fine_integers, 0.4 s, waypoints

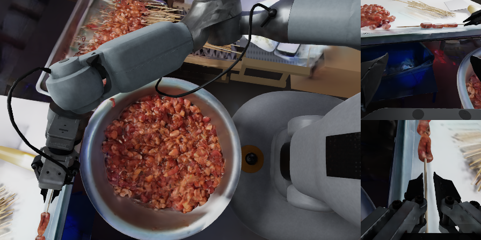R 644 155 513, 30 81 -51, 90 -7 43, 12. L 420 351 568, 94 -22 -25, -22 -98 0, 92. Camera 350 40 1076, 2 -18 -98, -99 -10 0
64449,15550,51259,-15990,-18836,-13238,1161,42008,35124,56817,23634,-2619,18327,9220

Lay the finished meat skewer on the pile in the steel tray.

64450,15655,51099,-15923,-18876,-13241,0,42008,35124,56817,23634,-2619,18327,9220
